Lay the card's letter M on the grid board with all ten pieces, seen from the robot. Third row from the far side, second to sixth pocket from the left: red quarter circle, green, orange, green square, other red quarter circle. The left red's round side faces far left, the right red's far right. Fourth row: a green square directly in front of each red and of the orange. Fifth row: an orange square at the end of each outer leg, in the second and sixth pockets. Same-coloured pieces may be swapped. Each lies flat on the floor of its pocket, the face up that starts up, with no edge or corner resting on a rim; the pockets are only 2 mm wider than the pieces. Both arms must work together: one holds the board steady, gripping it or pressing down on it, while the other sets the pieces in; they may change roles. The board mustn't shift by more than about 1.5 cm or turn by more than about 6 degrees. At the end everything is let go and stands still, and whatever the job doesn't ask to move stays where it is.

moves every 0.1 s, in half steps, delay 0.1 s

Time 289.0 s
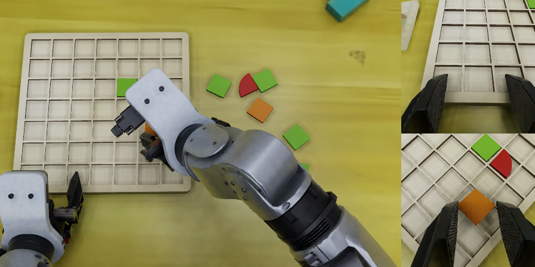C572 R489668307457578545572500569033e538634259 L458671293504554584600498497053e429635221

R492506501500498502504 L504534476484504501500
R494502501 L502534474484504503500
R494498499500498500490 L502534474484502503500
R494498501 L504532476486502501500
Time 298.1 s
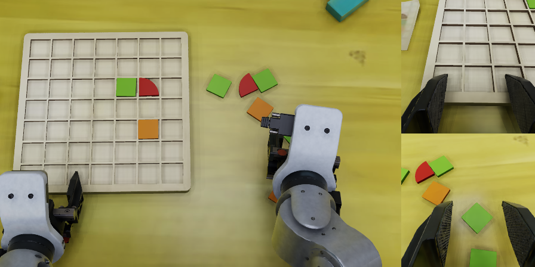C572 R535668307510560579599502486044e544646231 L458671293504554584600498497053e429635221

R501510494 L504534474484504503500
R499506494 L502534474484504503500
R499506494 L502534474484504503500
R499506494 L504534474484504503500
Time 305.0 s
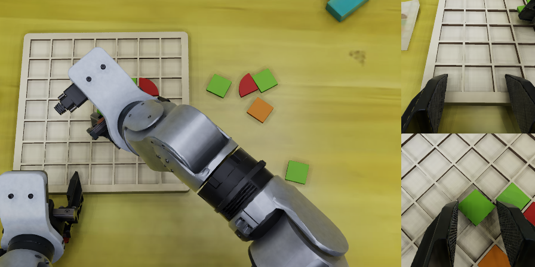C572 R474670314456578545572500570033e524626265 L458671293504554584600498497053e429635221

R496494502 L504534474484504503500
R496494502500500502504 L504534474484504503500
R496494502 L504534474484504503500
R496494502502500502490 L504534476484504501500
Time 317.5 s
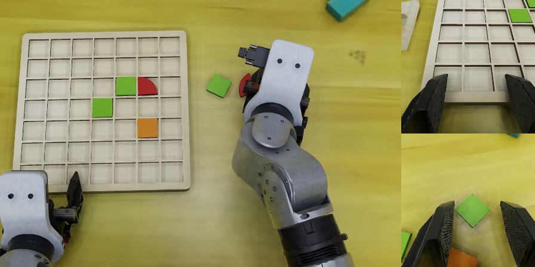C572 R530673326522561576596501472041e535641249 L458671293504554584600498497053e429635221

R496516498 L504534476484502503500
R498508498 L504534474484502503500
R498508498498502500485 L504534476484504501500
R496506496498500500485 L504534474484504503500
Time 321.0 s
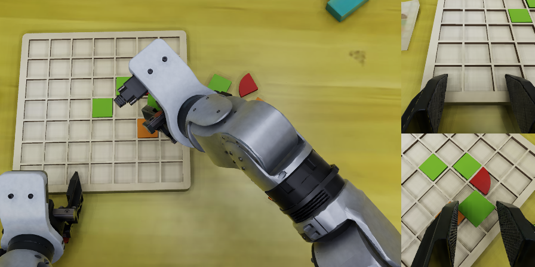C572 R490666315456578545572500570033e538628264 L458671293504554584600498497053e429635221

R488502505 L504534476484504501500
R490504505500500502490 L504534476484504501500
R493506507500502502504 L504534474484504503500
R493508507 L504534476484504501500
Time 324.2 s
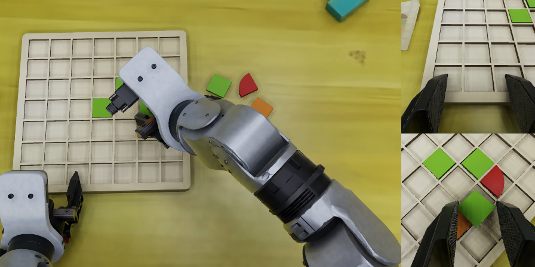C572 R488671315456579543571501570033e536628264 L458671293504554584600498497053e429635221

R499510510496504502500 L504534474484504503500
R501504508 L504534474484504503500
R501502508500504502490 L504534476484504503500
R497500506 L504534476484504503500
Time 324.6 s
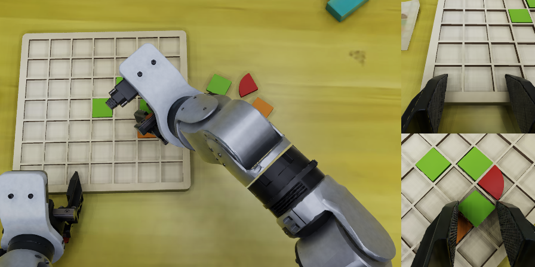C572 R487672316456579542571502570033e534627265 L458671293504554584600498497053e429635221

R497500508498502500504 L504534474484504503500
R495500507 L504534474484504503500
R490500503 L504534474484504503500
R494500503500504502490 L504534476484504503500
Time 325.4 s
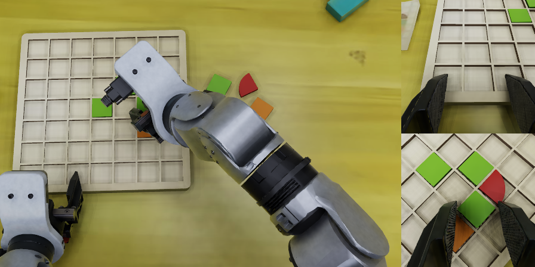C572 R486672316456579543571502570040e533627265 L458671293504554584600498497053e429635221

R501488506 L504534474484504503500
R501490506 L504534476484504501500
R501490506 L504534474484504501500
R501492506 L504534474484504503500
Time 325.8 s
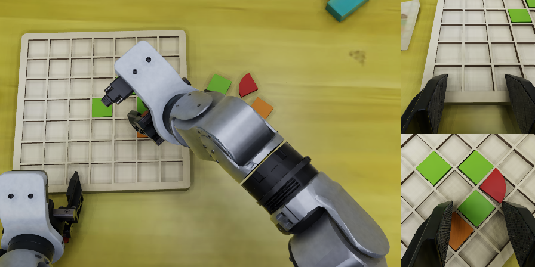C572 R486672316457580542571502570044e533626265 L458671293504554584600498497053e429635221

R499492506 L504534476484504501500
R501492506 L504534474484504503500
R499492506 L504534474484504503500
R501492506 L504534476484504501500
R499492506 L504534476484504503500
R499492506 L504534476484504503500
R499492506 L504534474484504501500
R499492506 L504534476484504501500
R499492506 L504534476484504501500
R500494504 L504534474484504503500
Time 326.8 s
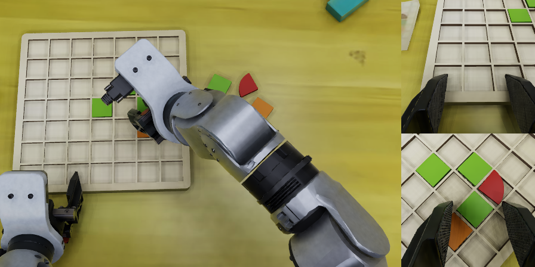C572 R486671317457579543572502570044e533626266 L458671293504554584600498497053e429635221

R500498500 L504534476484504501500
L504534476484504501500
L504534476484504503500
R514482503502504504487 L504534474484504501500
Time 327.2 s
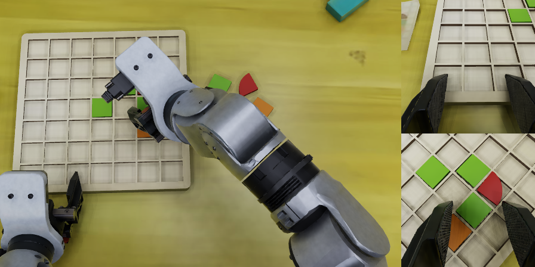C572 R486671317456579542572502569044e534626265 L458671293504554584600498497053e429635221

R529464505507508505487 L504534476484504501500
R553462509511514509492 L504532476486504501500
R563468508513518511500 L504534474484504501500
R565476510513518511500 L504532476484504503500
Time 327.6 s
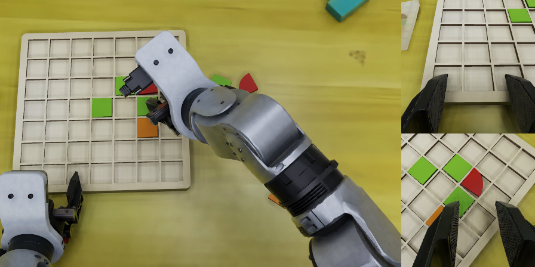C572 R495667318457576549577502564032e540628263 L458671293504554584600497497053e429635221

R563480512515516513500 L504534476484504503500
R570486514517516513500 L504534474484502503500
R562488515517516511500 L504534476484502503500
R552490515517514509500 L504534476484502503500
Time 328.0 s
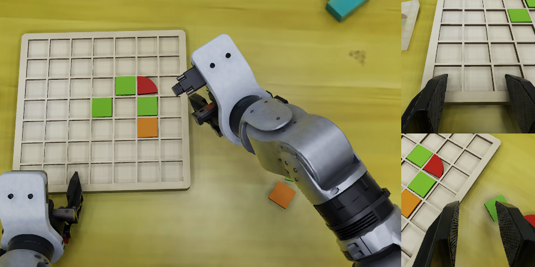C572 R506666319458571557583503556032e548631258 L458671293504554584600498497053e429635221

R545494514515512507500 L504534474484504503500
R549500514514512505500 L504534474484504501500
R531496511510508505500 L504534474484504501500
R525498510508506503500 L504534474484504503500
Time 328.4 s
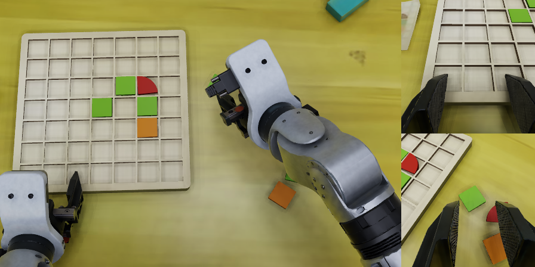C572 R514666320460564565586503550032e553633253 L458671293503554584600498497053e429635221

R523502508506506503500 L504534474484504503500
R529510505506506501500 L504534474484504503500
R527510506506506501500 L504534476484504501500
R523506506506506499500 L504534474484504501500
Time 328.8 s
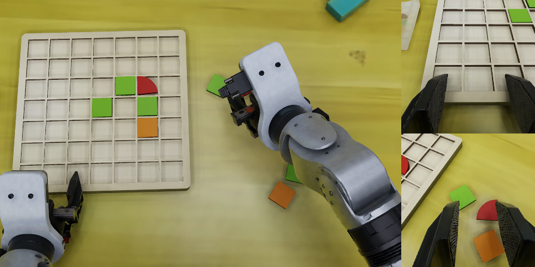C572 R517667321460561568587503548032e554634251 L458671293503554584600498497053e429635221

R518508504 L504534474484504503500
R516512505 L504534476484504503500
R516516505 L504534474484504503500
R512514503 L504534474484504501500
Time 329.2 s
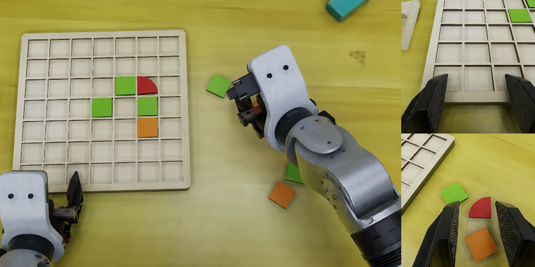C572 R518668322461560570588503547032e555634250 L458671293504554584600498497053e429635221

R508510499 L504534474484504503500
R506506497 L504534474484504503500
R506504497 L504534474484504503500
R504504498 L504534474484504501500
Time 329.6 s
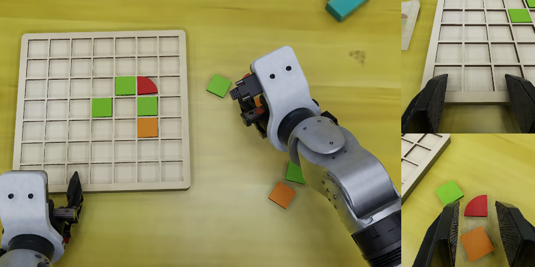C572 R519669322461560570588502547032e555634250 L458671293504554584600498497053e429635221

R504502500 L504534476484504501500
R504502500 L504534476484504503500
R504502500 L504534474484504503500
R504502500 L504534474484504501500
R504502500 L504534476484504501500
R504502500 L504534476484504501500
R504502500 L504534474484504501500
L504534474484504501500
L504534476484504501500
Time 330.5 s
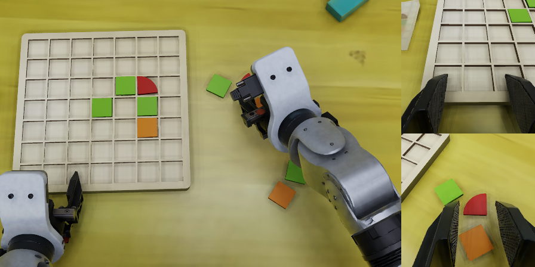C572 R519669322462560570588502547032e555635249 L458671293504554584600498497053e429635221

L504534476484504503500
R502516498500502500500 L504534474484504503500
R502530498500506500500 L504534474484504501500
R500532498 L504534476484504501500
R498524498 L504534476484504503500
R500514498 L504534474484504503500
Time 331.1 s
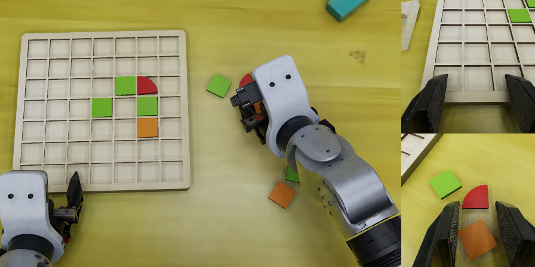C572 R520674321463560571589502545032e554636248 L458671293504554584600498497053e429635221

R498508496 L504534476484504501500
R496506496498498500485 L504534476484504501500
R496506496498498500486 L504534474484504503500
R498506496498500500492 L504534474484504501500
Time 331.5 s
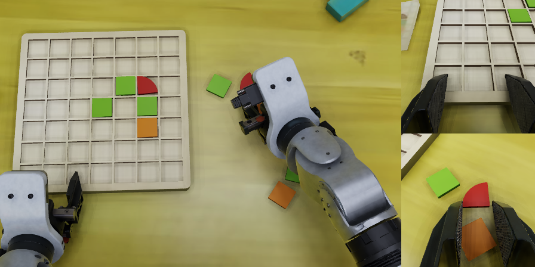C572 R520674322463559571589502545024e554636248 L458671293504554584600498497053e429635221

R498506496498500498494 L504534476484504503500
R498506496498500498494 L504534476484504503500
R498506496498500498494 L504534474484504503500
R498498496498500500504 L504534476484504501500
R498490496 L504534476484502503500
R498478496 L504534476484504503500
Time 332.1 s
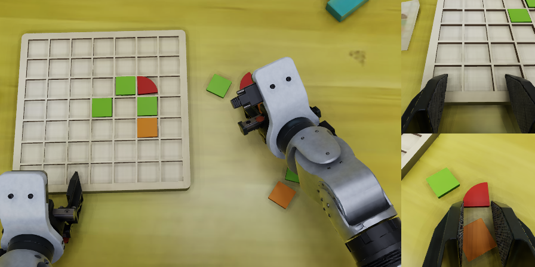C572 R520674321463560571589501545024e554636248 L458671293504554584600498497053e429635221

R498468498 L504534474484504501500
R489462485498508500500 L504534474484504501500
R477458472498514500500 L504534476484504501500
R464476453500522502500 L504534476484504501500
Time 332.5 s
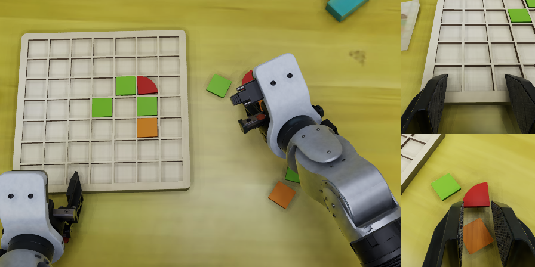C572 R519669319467561573591501541024e554637246 L458671293504554584600498497053e429635221

R457496442500524502500 L504534474484504501500
R468500461500516502500 L504534476484504501500
R477504472502514500500 L504534476484504501500
R479518472500514500500 L504534474484502501500
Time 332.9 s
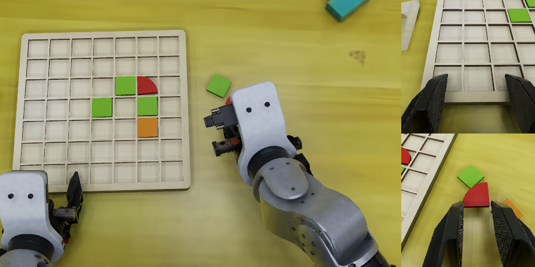C572 R515669312477561576596501528024e549642241 L458671293504554584600498497053e429635221

R478516476500510502500 L504534474484502501500
R485510487 L504534476484504501500
R487514491502502500500 L504534476484504503500
R487520491 L504534474484504501500
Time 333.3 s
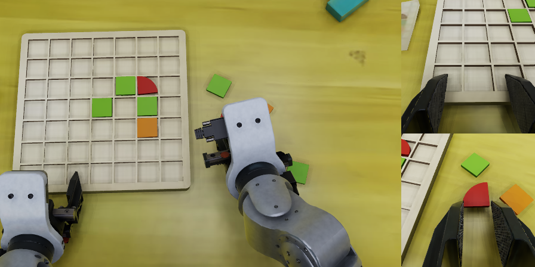C572 R513672309481560577597501523024e547643238 L458671293504554584600498497053e429635221

R489520493 L504534474484504501500
R490514495 L504534476484502501500
R490510495 L504534476484502503500
R490506495500498500514 L504534476484502503500
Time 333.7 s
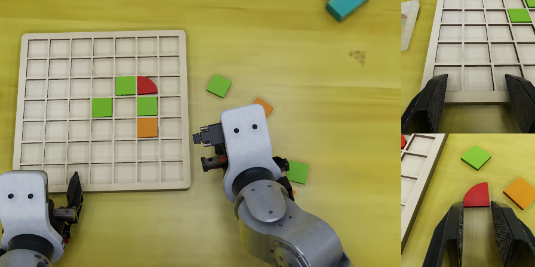C572 R513674309482560578598501522024e547644237 L458671293504554584600498497053e429635221

R489504493498498502509 L504534474484504501500
R489502493498498502505 L504534474484504501500
R491502493 L504534474484504503500
R491502495 L504534474484504503500
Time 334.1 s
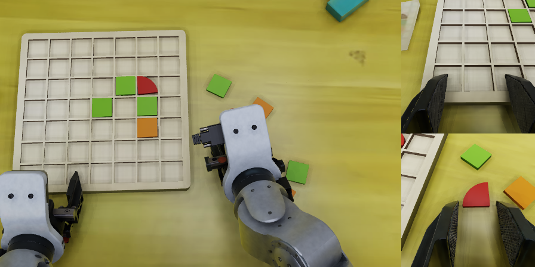C572 R513674309482560578598500522033e547644237 L458671293504554584600498497053e429635221

R491502495 L504534474484504503500
R491494495 L504534474484504501500
R490484495 L504534474484504501500
R487474493 L504534474484504501500
R490468495 L504534474484504503500
R490478495 L504534474484504503500
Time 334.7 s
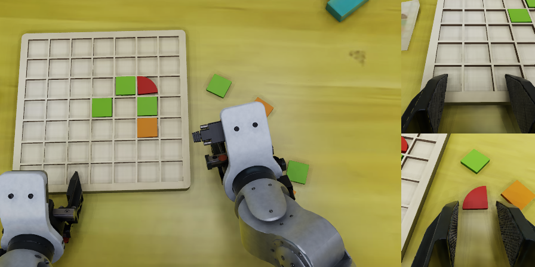C572 R513671309482560578598500522033e547644238 L458671293504554584600498497053e429635221

R490490495 L504534474484504501500
R490498495 L504534474484504501500
R490498495 L504534474484504501500
R490498495 L504534474484504503500
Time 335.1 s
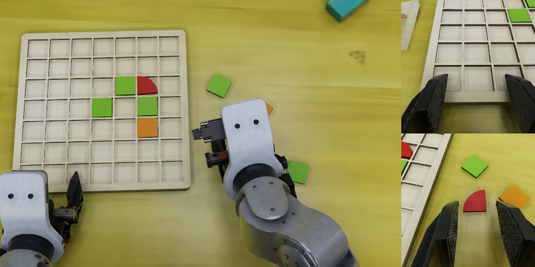C572 R513670309482560578597501522033e547644238 L458671293504554584600498497053e429635221

R490500495 L504534476484502503500
R490500495 L504534474484502503500
R490500495 L504534474484504501500
R490500495 L504534474484504501500
R490500495 L504534474484504501500
R490500495 L504534474484504503500
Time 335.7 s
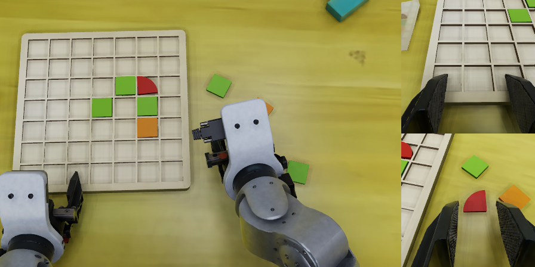C572 R513670309482560578597501522033e547644238 L458671293504554584600498497053e429635221

R492500497 L504534474484504501500
R494500497 L504534474484504501500
R496500498 L504534474484504501500
L504534474484502503500
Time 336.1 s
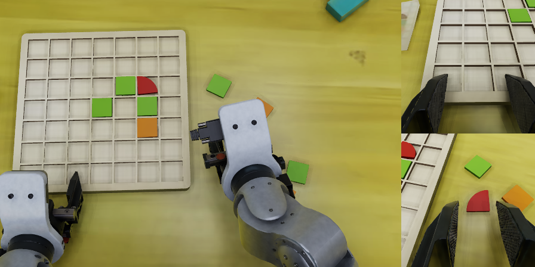C572 R512669308481561577597501523033e546644238 L458671293504554584600498497053e429635221

L504534474484502503500
R501488494500492500517 L503510490484504501500
R505476488502484500517 L502488504484504501500
R514468477502472502510 L502476502486504501500
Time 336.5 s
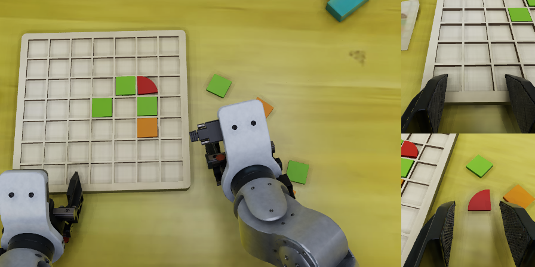C572 R512668307478560577596501527049e549643238 L458671293504558581600499496053e428634222

R519470470502466502500 L502464500494502501500
R523474462502458502500 L519452508500504500478
R524476458502456504500 L538450517502508500478
R523476462503458506500 L560462521502514498488
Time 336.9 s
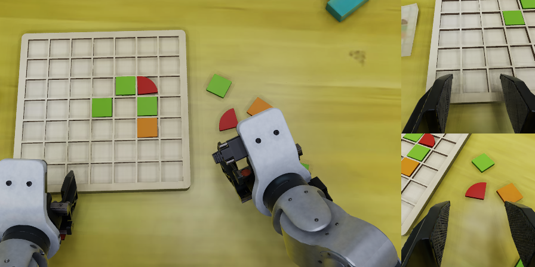C572 R517665301461561569587500549049e560637235 L461665294506560580600499493033e428633226

R519478468505464506500 L574476519500520498500
R518482476505470506500 L574488515498522500500
R522484478506472503500 L572494518498522502500
R526484480506474501500 L574500517498522502500
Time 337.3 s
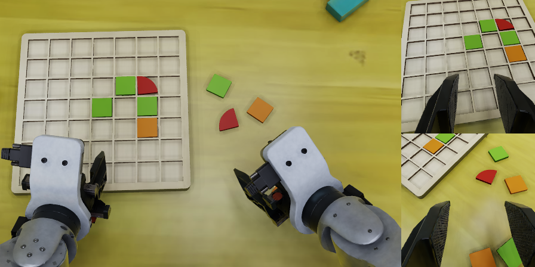C572 R519662295445558559575503567049e569630230 L473660298516559579598498482032e432636235

R530488479506474499500 L578500521498522502500
R526488482504474502500 L578504521498522502500
R528490481504476502500 L578504523498522502500
R529492483504478502500 L578506523500524502500
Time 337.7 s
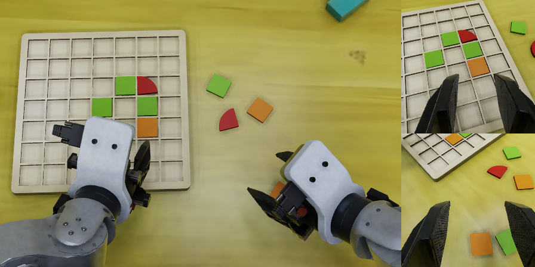C572 R522661290434557549562504578049e573625227 L487660302527559576595497469032e439638244

R529494483504478500500 L579506527502524502500
R529492485506478499500 L577508527502522504500
R527494490506484497500 L564508522502518504500
R525496492504486498500 L556508521502516504500
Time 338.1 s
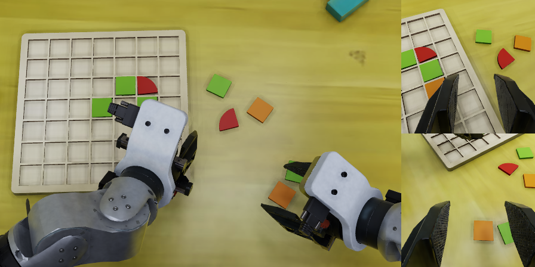C572 R525660286427555540551504586049e574622226 L501662305537559571590496456032e446639251

R522496494504488498500 L548508522502514502500
R522498494502490498500 L546504522504514500500
R520498498 L531498515504510500500
R520498498 L525498514504506502500
